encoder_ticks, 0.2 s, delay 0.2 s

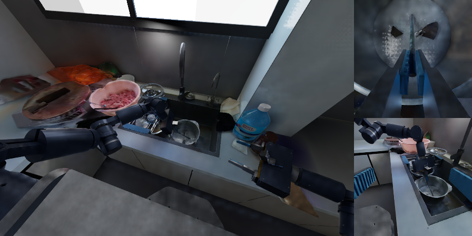R joints 145 -32 -2 126 42 0 -166, 407 -134 214, 28 93 -22, 96 -29 0, 92. L joints -127 -92 133 -52 -43 65 50, 611 182 -79, 9 -43 -90, -98 -20 -1, 8. Torso joints 503. Base. Head 17 50. Camera 149 24 661, 61 20 -77, 30 -95 -1
3696,1679,2031,3486,2522,2054,163,92,600,1002,3558,1459,1561,2784,2621,8,503,0,0,2048,2244,2621

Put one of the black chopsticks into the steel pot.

3696,1679,2031,3486,2522,2054,163,91,600,1002,3558,1459,1561,2784,2621,34,503,0,0,2048,2243,2620
